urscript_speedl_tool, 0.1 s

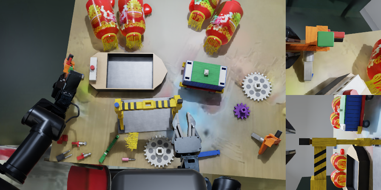R 128 911 148, -7 23 97, -100 0 -8, 29. L -315 1132 348, -11 64 76, 85 46 -26, 18. Camera 1162, 0 97 24, 100 0 0

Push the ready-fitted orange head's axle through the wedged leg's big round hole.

speedl(in_tool([0.000, 0.000, 0.000, 0.00, 0.00, 0.00]), a=5) # right
rq_move(182) # right
speedl(in_tool([0.000, 0.000, 0.000, 0.00, 0.00, 0.00]), a=5) # left
rq_move(255) # left
